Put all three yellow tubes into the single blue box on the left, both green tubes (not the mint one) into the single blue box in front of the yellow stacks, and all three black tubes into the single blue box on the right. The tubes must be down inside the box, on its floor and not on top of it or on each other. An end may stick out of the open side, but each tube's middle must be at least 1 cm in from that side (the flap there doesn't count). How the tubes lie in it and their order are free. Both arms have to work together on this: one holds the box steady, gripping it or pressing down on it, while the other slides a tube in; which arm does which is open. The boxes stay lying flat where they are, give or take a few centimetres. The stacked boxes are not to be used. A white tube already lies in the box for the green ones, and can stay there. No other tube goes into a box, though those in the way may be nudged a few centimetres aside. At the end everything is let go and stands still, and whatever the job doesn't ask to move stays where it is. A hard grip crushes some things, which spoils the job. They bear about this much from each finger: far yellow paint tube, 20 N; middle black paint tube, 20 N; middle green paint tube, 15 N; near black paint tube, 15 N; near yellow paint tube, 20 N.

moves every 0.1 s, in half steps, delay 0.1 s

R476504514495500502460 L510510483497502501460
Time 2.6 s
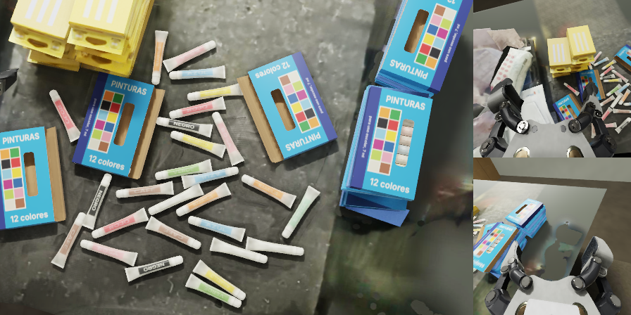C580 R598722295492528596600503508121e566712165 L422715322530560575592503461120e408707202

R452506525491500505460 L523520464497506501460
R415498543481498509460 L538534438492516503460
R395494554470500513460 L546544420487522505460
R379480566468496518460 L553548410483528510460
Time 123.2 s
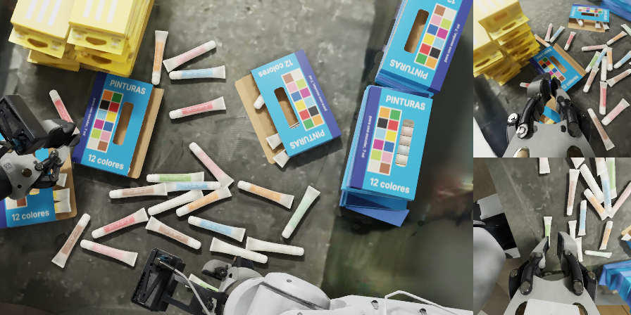C580 R492751252470593520542495591015e588692225 L447748301569549553560504420000e368657231

R549512463493506501500 L522512486504492491500
R523506482 L512508492502494496500
R510506491 L503502497
hold
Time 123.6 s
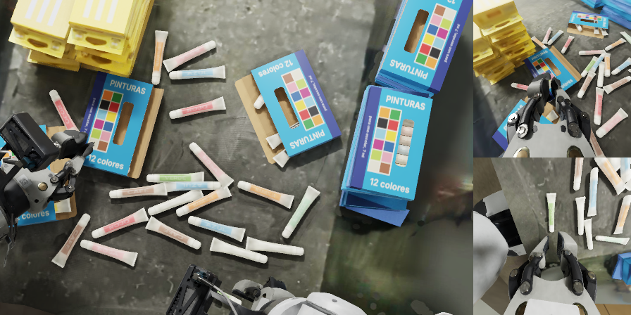C580 R501753245468593517546500589015e598688218 L452750298568543560565503424000e369661231

hold
hold
R493514501 L501504503
R484526502 L501510503
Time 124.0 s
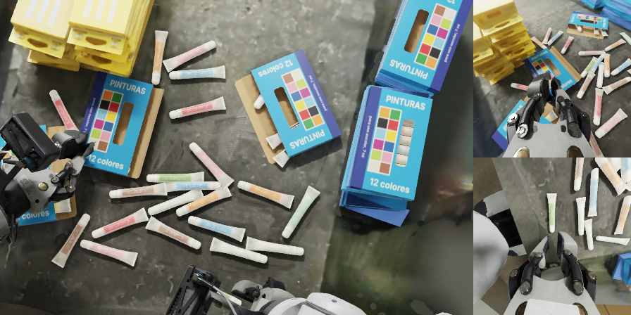C580 R501753245468593517546500589015e598688218 L452750298568543560565502424000e369661231

R481532503 L501514503
R488532503 L501512503
R495528502 L501510503
R497522501 L502508501
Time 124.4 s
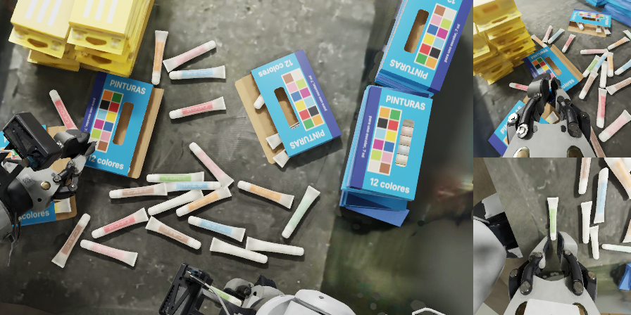C580 R499759245468593517546500589015e595691218 L452752299568543560566503425000e370663232

R498514499 L500506500
R500510500 L500504500
R499506502
hold
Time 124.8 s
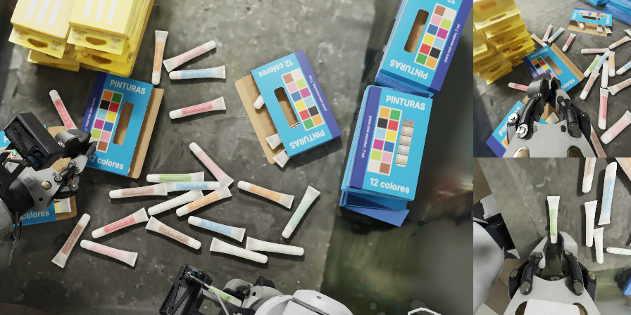C580 R498762245468593516546500589015e595691218 L452753299568542560566503425000e371663233

hold
hold
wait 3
R500500500500500500491
R500500500500500500491
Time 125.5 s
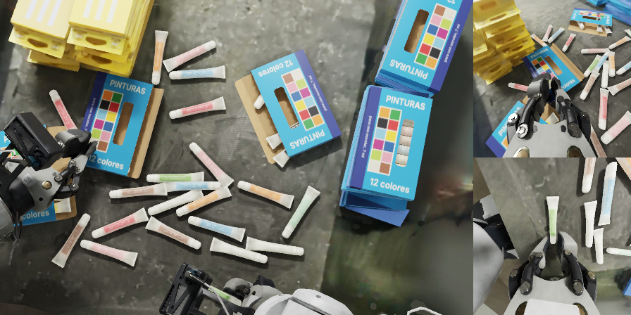C580 R498762246468593516546500589013e595691218 L452753299568542560566503425000e371663233

R500500500500500500495
hold
hold
hold
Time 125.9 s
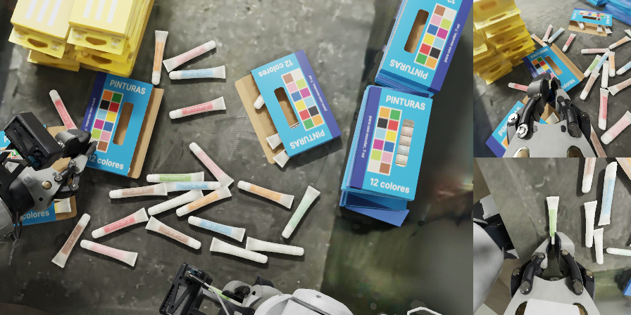C580 R498762246468593516546500589004e594691218 L452753299568542560566502425000e371663233

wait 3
R500480500
R500458500
R491458544499494497500
R484468585498488495500
R477474621501488492500
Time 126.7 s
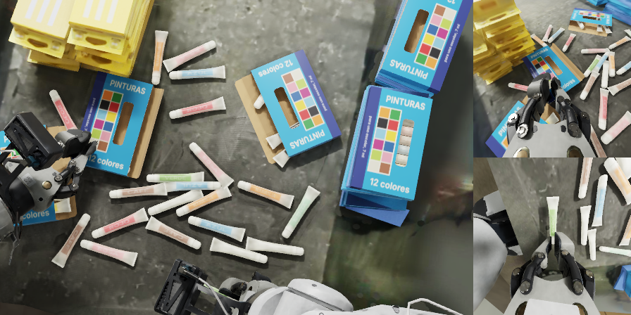C580 R497757249468594513542502591004e592690222 L452753299568542560566502425000e371663233

R476478627500488491500
R476482632500488491500
R476484632500486491500
R478488628500486491500
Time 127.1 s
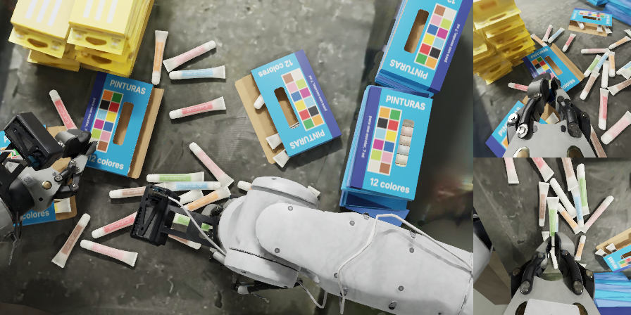C580 R492754270472596509533501594004e582686234 L452753299568542560566502425000e371663233

R479490626498488490500
R482492610500490491500
R484494596501492492500e420456541
R489502569501496494500e435464528
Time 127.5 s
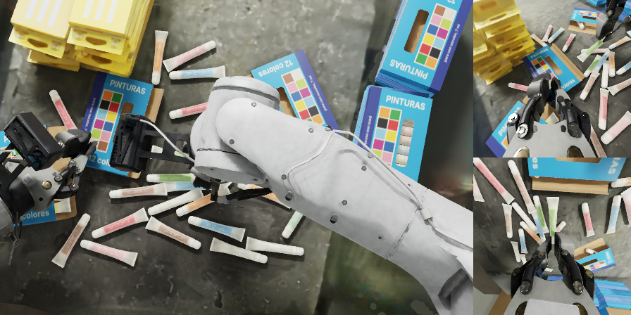C580 R487752296478597504521500598004e564679246 L452753299568542560566502425000e371663233

R494506554501496494500
R497504527
R500500509
hold
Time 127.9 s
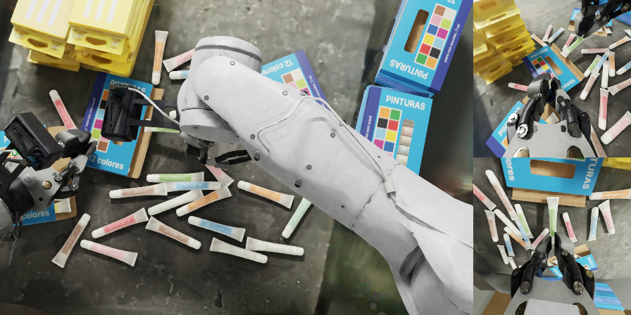C580 R486753304481598504518500598004e555675250 L452753299568542560566502425000e371663233

hold
R500506504 L500502500
R499516506
R501520503
R503522499
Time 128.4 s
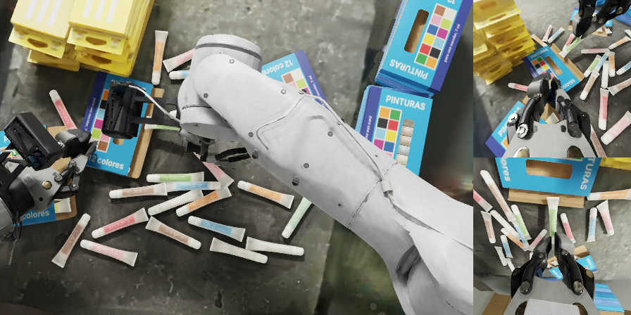C580 R486755305481598504519500598004e554675250 L452753299568542560566502425000e371663233

R498518499
R496516500
R487510501
R484508502
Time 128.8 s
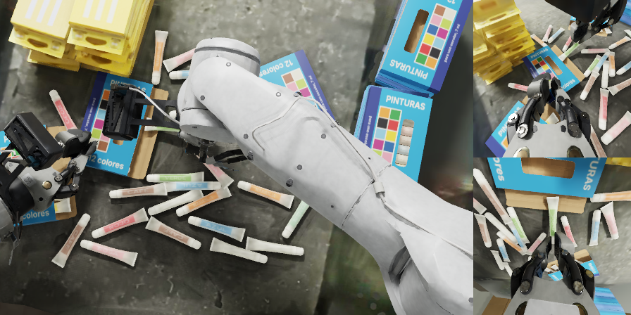C580 R485758306481598504519500598004e551676249 L452753299568542560566502425000e371664233

R475504502
R471502502
R468504503501500507500
R470508504501500513500
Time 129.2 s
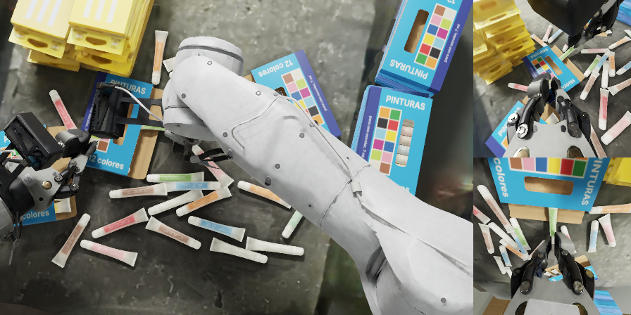C580 R479759306480598504519500598004e546676249 L452753299568542560566502425000e371664233

R474510504501500512500
R473508506502500510500
R475506502501500507500
R484504502
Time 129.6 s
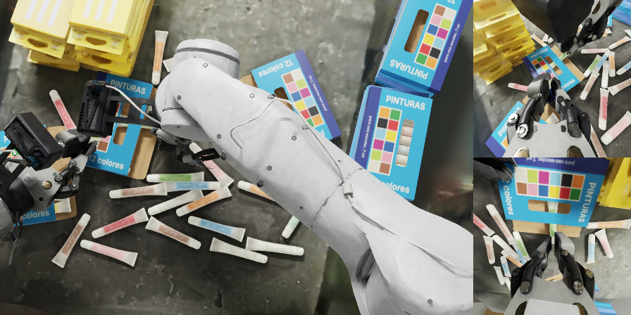C580 R474760307472596506518500598004e544676248 L452753299568542560566502425000e371664233

R492502499
R496500498
hold
hold
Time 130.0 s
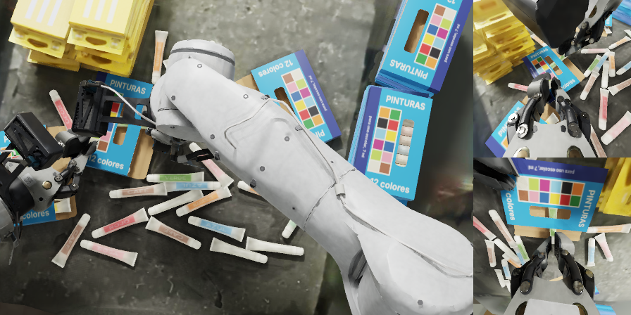C580 R472760307471596506519500598004e542676248 L452753299568542560566502425000e371664233

hold
R500502500499500502512
R502502501499500502512
R514502498501500507508
R524504495501502512500
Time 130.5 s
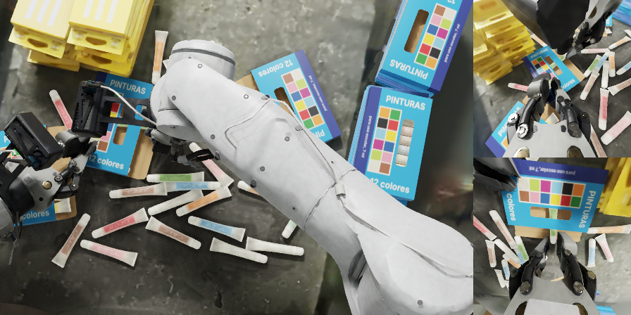C580 R472760307471595505518500598014e542676248 L452753299568542560566502425000e371664233

R533506495501502507500
R528502495
R514498498
R506500501
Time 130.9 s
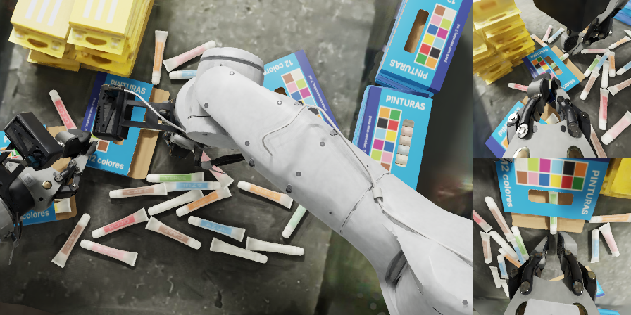C580 R477761306466594507519500598015e552679248 L452753299568542560566502425000e371664233

hold
hold
R498500495500500500491
R495500491500500500491
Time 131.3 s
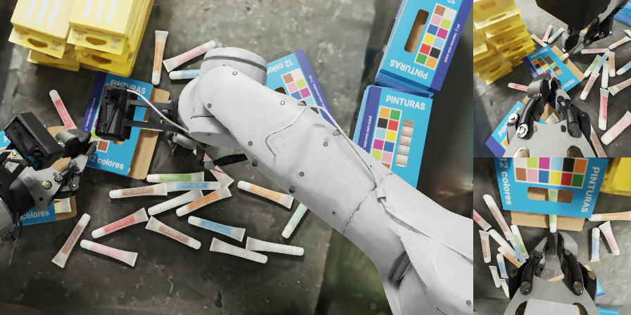C580 R478761306466594507519500598013e552679248 L452753299568542560566502425000e371664233

R487500494499500502495
R479500502
R474500504
R471498502
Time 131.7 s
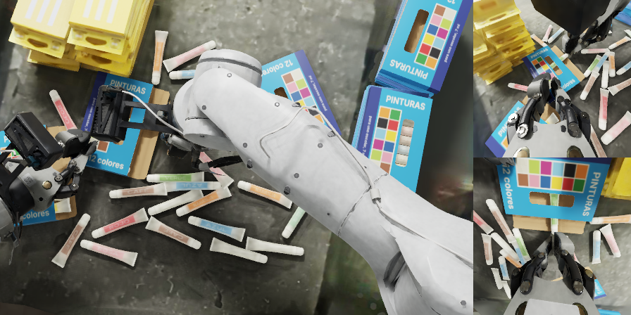C580 R475761306466594507519500598003e551679248 L452753299568542560566502425000e371664233

R481500503
R488500501
R509484504
R529470509
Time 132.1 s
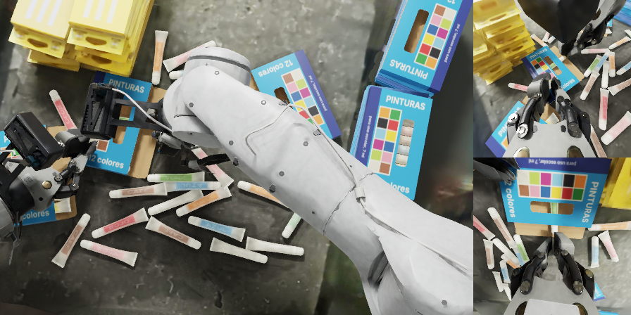C580 R473761307466594507520500598003e547678248 L452753299568542560566502425000e371664233

R528476510
R514490508
hold
hold
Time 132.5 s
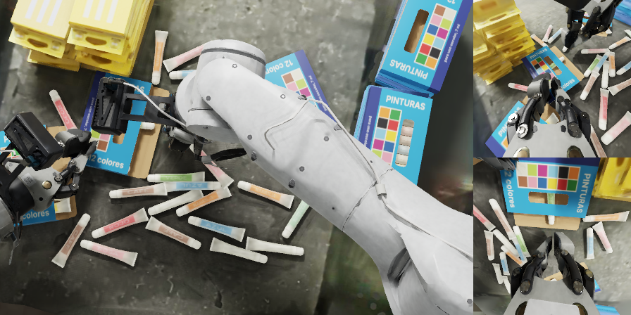C580 R477758307466594507519500598003e552678248 L452753299568542560566502425000e371664233

hold
R504496491500514500500
R509494480499530497500
R515498465498542499500
R517502457497548501500
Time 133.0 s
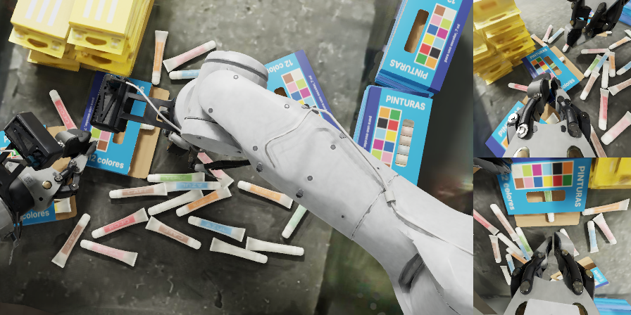C580 R479757306468594512535499594003e556680247 L452753299568542560566502425000e371664233

R518506453497550501500
R518506455498552499500
R515510461498544499500
R513516466500536500500e512534473
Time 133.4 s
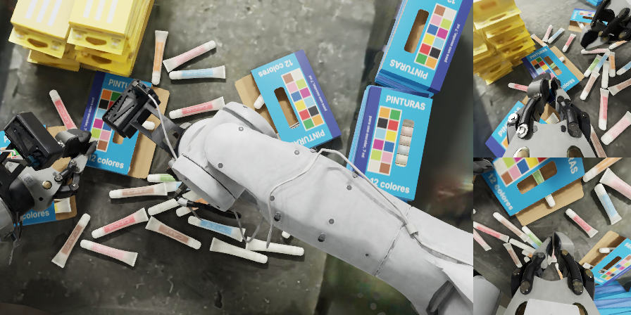C580 R483757299475594522565500576003e564685243 L452753299568542560566502425000e371664233

R508522482500518500500e503526479
R500524489
R505516504
R508510508
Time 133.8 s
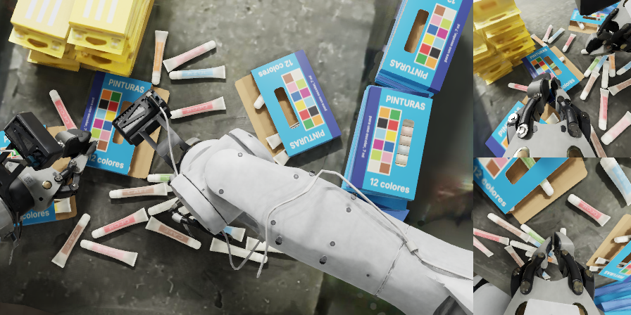C580 R485761295478594525575500566003e565690239 L452753299568542560566502425000e371664233

R511504514
R515502520
R519502526
R524500530
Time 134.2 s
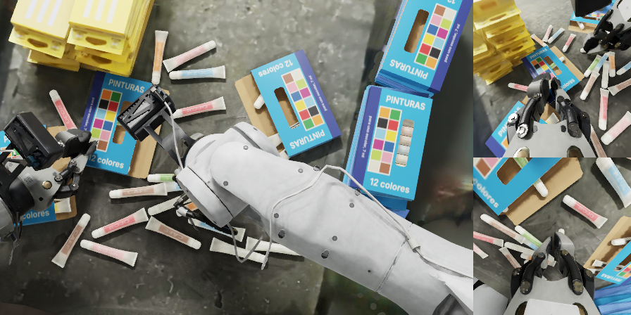C580 R486762297478594525575500566003e565689239 L452753299568542560566502425000e371664233

R521500527
R518500523
R509494510
R503488503
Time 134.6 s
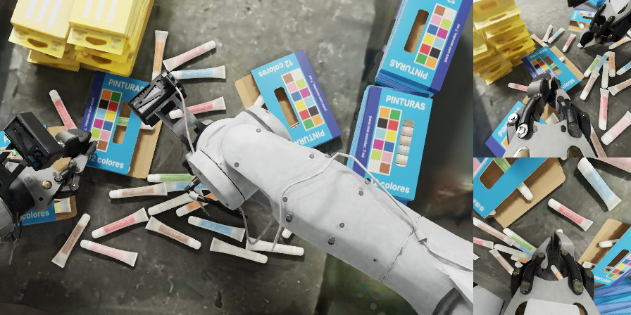C580 R489762301478594525575500566003e565688240 L452753299568542560566502425000e371664233

R491474490
R487464481
R488474488
R498490499
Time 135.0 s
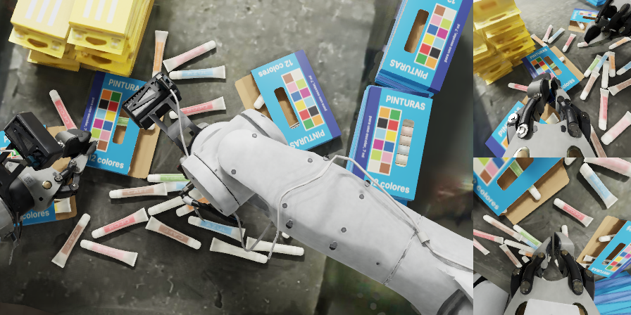C580 R488757299478594525575500566003e566688240 L452753299568542560566502425000e371664233

R504500502
hold
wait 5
R495498496500490500513
R488494492500480500513
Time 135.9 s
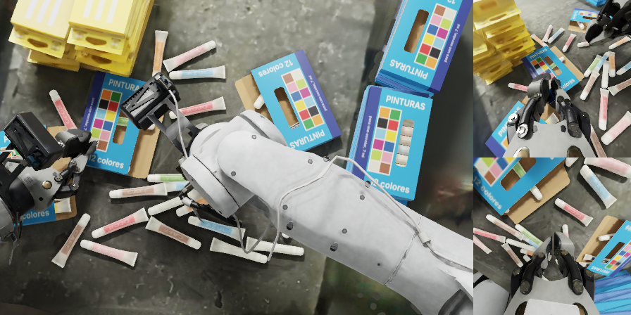C580 R487756299478594525574500567005e567687240 L452753299568542560566502425000e371664233

R480496487502466501508
R473498482501456503500
R470502478501454503500
R471502481502452501500
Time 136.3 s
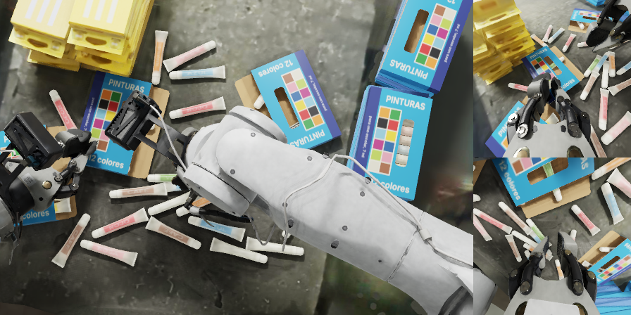C580 R483756296471594519554500584015e566685242 L452753299568542560566502425000e371664233

R466504478500450500500
R465504480499452502500
R468506484501460503500
R473508486501464503500
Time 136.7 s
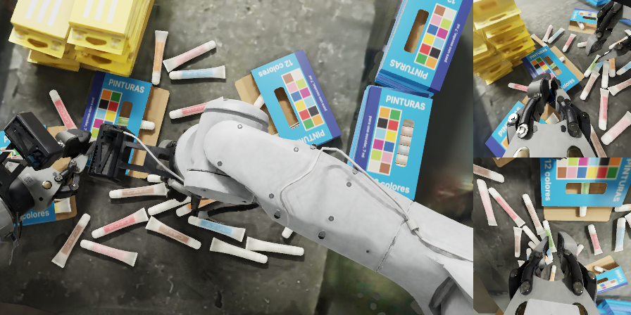C580 R477756292466594508525500597015e564683244 L452753299568542560566502425000e371664233

R476510489500472500500
R478512495500482500500
R486508498500490500500
R496504498
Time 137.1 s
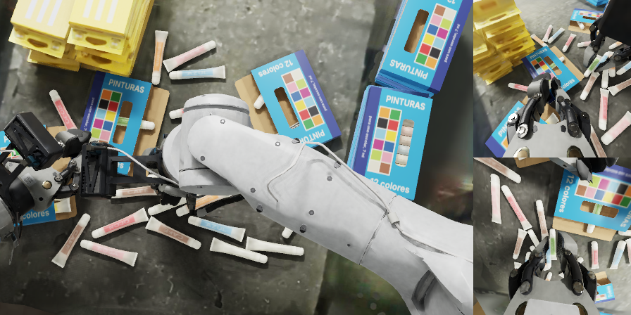C580 R472758289463593501505501600015e559682245 L452753299568542560566502425000e371664233

R498500499e498508495
hold
R495500496
R495502496
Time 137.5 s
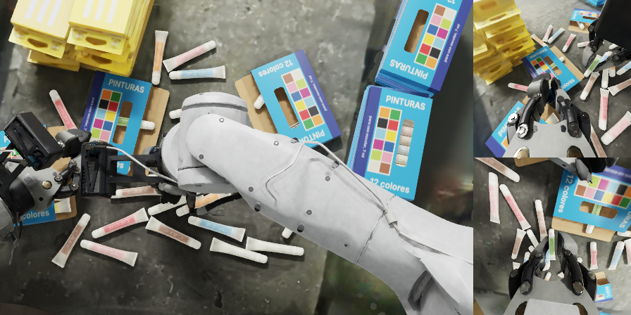C580 R472758290464593501504500600015e559683245 L452753299568542560566502425000e371664233

R497500497
hold
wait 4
R497504501500498500500
R495508502500496500500 L500502500
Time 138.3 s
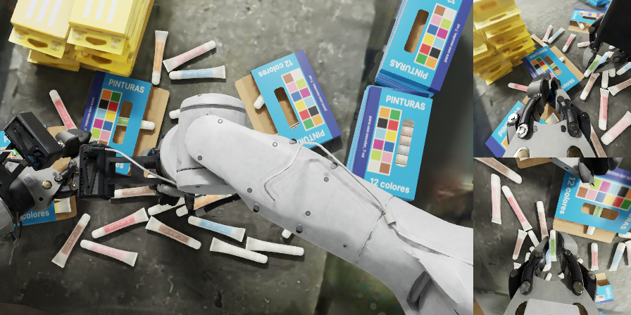C580 R471758289464593501503501600015e558683245 L452753299568542560566502425000e371664233

R495510502
R497510501
R498510499
R498510499
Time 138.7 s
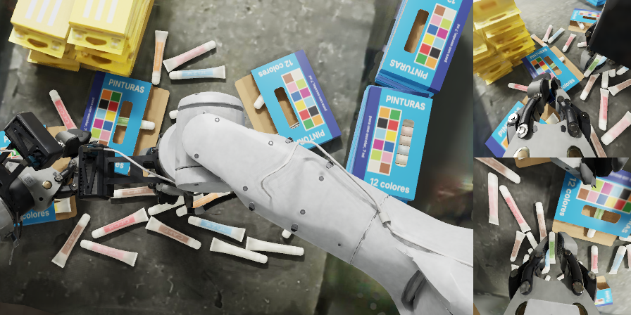C580 R471760289464593500502501600015e557683245 L452753299568542560566502425000e371664233

R499508497
R499508497
R499506497
R500504500
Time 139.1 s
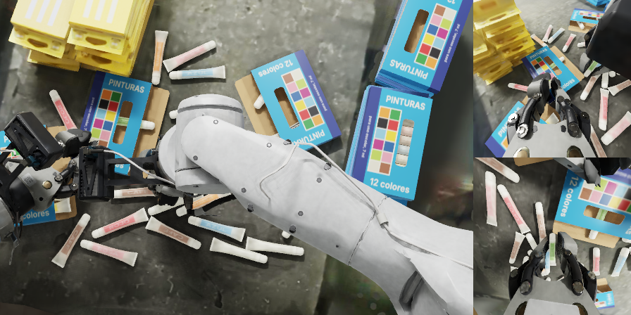C580 R471761289464593500502501600015e556683245 L452753299568542560566502425000e371664233

hold
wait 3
R500500500502500501495
R500500500502500501495
R501500498500500500493
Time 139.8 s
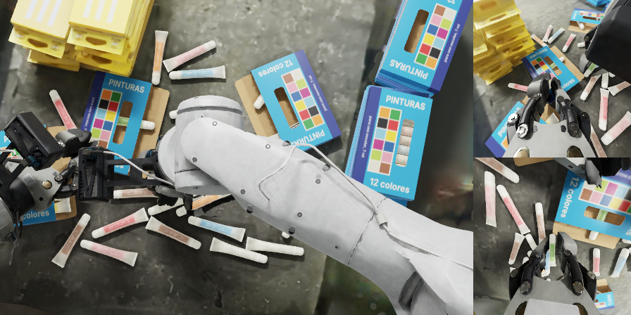C580 R470761289463593500501500600013e556684245 L452753299568542560566502425000e371664233

hold
hold
hold
hold
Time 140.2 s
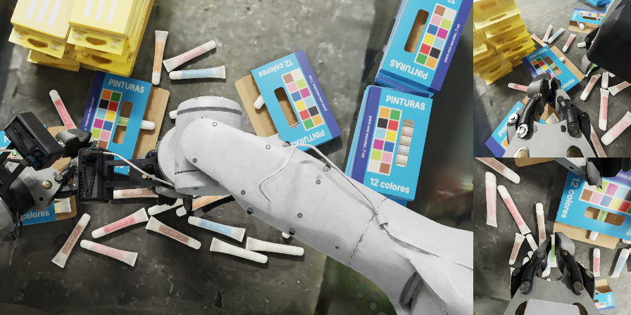C580 R470761289463593500501500600005e557684245 L452753299568542560566502425000e371664233

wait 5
R502498505
R504496511
R508490521500512500500
R510484531500524500500
R513486539500540500500
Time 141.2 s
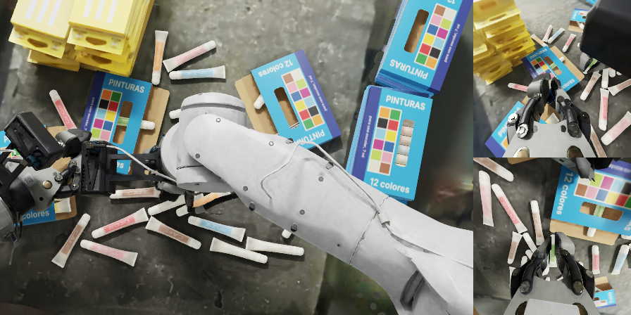C580 R472761291464593502507500600005e557684245 L452753299568542560566502425000e371664233

R514492543502552501500
R511500534499550502500
R510508526499546502500
R506510516499530502500
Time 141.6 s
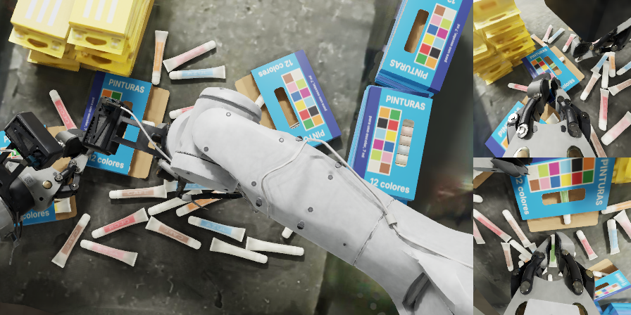C580 R475760300467593515542500591005e558685243 L452753299568542560566502425000e371664233

R501512507500514500500
R498506504
R495500502e494508493
R496498500
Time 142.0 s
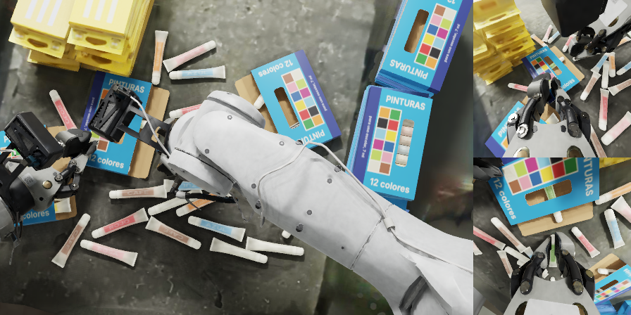C580 R477762301469593518551500586005e557687242 L452753299568542560566502425000e371664233

R496498500
hold
hold
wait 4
R500498500500500500515
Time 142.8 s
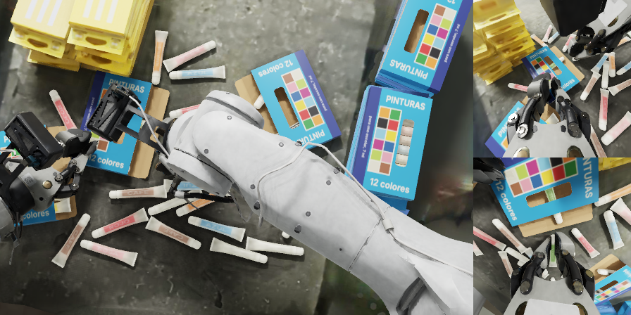C580 R476762302469593519551500586005e557688242 L452753299568542560566502425000e371664233

R500498500500500500515
R500500500500500500509
R500498500
R506498496
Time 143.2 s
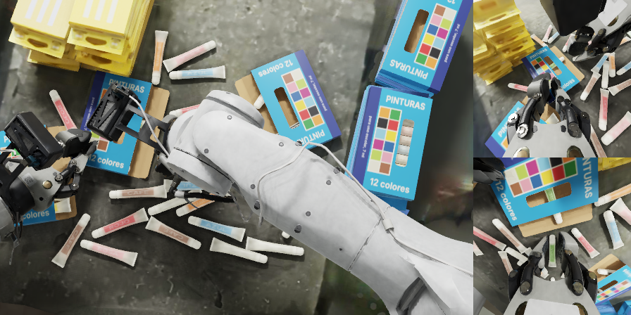C580 R476762302469593519552500586018e557688242 L452753299568542560566502425000e371664233

R513498490
R529500484
R539500480
R545502476
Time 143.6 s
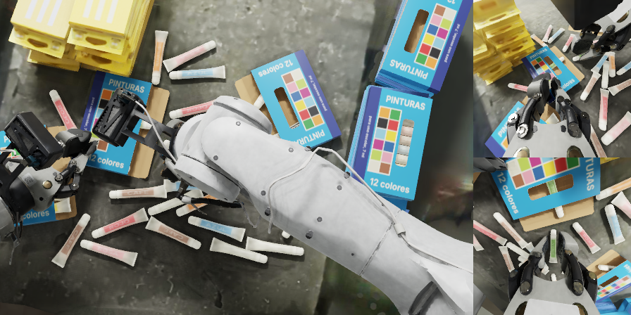C580 R479761299469593519551500586018e561688241 L452753299568542560566502425000e371664233

R546504475
R538506479
R527506484
R516506489
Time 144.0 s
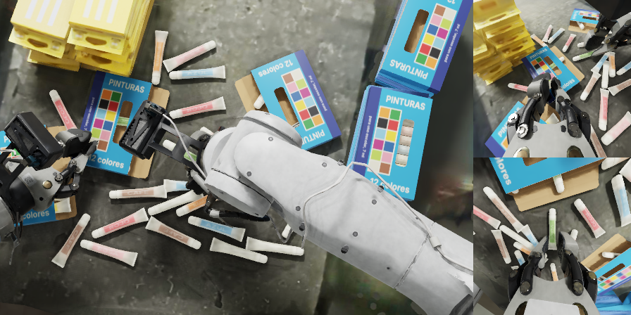C580 R487761295469593519551500586018e569689238 L452753299568542560566502425000e371664233

R511506494
R505504498
R503502499
R503502499
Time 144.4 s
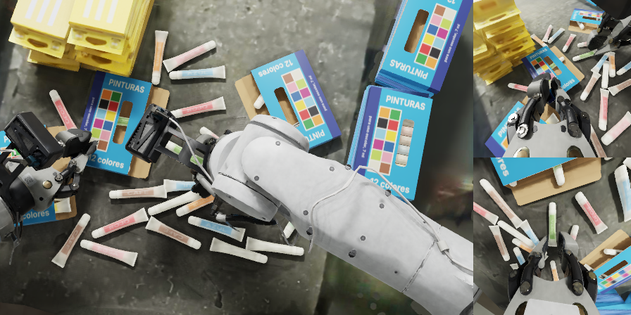C580 R488761295469593519551500586018e571689237 L452753299568542560566502425000e371664233

R503502499
R503502499
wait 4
R500502500500500500488
R500502500500500500487
R500502500500500500493
hold
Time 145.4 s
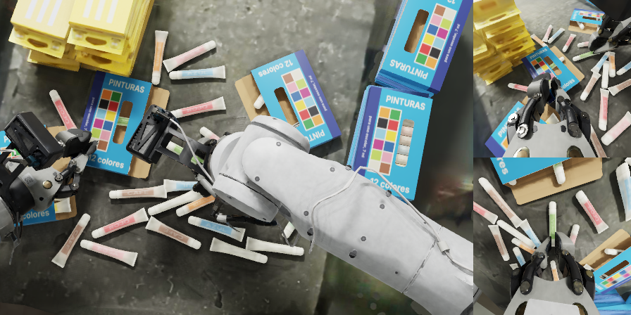C580 R489762294469593519551500586005e571689237 L452753299568542560566502425000e371664233

R500478500
R500456500
R477448492493496490500
R459454484488492477500
